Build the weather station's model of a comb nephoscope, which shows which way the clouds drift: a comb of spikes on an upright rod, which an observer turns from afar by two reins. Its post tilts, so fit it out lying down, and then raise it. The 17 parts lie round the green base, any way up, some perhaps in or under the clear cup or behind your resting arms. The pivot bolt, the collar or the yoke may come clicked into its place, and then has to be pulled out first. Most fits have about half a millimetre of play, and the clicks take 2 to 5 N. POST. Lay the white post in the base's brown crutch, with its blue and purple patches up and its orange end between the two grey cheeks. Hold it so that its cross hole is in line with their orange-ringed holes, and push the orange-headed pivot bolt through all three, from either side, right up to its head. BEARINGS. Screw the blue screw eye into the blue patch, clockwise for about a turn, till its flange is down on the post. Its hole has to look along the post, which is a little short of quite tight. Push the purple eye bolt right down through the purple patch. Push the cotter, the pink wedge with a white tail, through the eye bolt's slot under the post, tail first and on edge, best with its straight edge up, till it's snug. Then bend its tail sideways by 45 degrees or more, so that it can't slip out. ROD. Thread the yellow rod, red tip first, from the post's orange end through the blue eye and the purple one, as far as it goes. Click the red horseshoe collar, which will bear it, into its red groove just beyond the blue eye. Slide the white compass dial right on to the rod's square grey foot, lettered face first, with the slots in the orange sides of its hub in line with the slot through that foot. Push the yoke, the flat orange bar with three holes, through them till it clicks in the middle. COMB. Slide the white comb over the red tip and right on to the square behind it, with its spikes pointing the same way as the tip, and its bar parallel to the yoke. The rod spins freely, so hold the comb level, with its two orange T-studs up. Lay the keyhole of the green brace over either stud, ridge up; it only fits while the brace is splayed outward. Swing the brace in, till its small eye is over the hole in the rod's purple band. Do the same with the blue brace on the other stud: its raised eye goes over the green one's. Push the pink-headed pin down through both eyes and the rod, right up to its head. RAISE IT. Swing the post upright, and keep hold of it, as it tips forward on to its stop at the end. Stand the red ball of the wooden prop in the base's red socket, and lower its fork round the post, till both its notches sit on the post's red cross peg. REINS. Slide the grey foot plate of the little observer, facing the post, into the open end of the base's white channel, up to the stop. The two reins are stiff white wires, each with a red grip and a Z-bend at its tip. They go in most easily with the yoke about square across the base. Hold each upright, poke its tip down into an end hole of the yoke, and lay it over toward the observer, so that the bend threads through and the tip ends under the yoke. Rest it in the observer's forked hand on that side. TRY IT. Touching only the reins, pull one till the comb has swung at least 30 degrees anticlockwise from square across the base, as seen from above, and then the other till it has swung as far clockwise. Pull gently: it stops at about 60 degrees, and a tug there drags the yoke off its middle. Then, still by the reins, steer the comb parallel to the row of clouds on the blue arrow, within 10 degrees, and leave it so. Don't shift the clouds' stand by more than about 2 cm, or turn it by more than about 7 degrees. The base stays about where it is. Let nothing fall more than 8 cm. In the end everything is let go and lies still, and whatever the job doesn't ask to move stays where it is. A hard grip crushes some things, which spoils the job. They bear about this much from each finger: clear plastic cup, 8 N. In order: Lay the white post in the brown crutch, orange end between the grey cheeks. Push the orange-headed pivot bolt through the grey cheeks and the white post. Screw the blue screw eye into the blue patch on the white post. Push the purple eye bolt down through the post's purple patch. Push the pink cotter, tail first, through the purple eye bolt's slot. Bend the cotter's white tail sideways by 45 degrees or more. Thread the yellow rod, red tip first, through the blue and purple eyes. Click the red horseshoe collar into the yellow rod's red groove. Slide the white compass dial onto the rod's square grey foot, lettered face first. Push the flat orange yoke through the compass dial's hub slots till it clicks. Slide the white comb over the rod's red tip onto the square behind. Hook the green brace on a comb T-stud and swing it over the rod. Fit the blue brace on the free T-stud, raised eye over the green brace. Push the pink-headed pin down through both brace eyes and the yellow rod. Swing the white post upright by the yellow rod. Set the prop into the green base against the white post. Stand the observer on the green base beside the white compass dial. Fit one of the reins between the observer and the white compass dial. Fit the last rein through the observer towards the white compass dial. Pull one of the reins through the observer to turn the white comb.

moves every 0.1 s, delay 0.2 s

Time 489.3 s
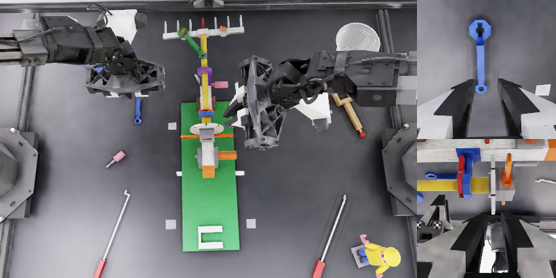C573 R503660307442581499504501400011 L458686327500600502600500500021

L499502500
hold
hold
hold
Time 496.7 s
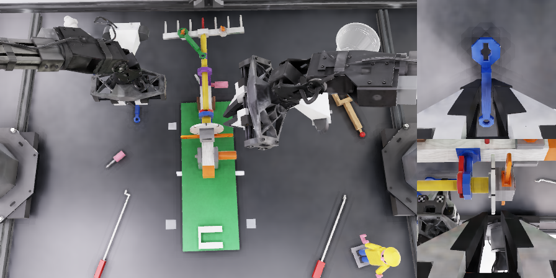C573 R503660307442581499504501400011 L457697327499600501600501500009

L500500500500500500490
hold
hold
hold
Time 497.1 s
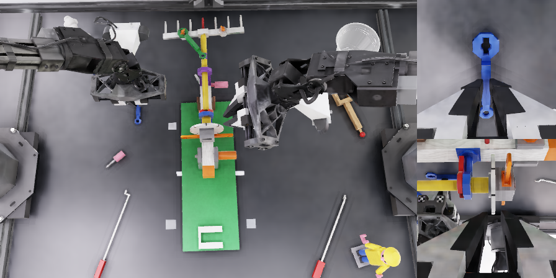C573 R503660307442581499504501400011 L457697327499600501600501500007

hold
L500500500500500500510
L500500500500500500510
L500500500500500500506
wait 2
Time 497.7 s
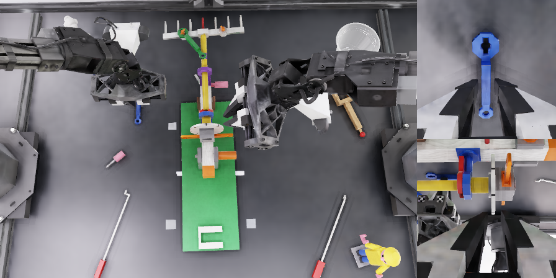C573 R503660307442581499504501400011 L457697327499600501600501500016

hold
L500494500
L500489500
L501481500
L502476502
L504470503
L505467503
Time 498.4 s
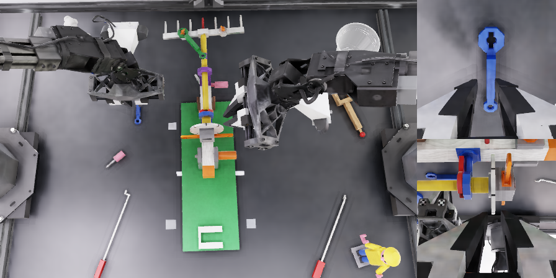C573 R503660307442581499504501400011 L456694327497600500600503500016

L505476503
L505485503
L504492503
L505492503
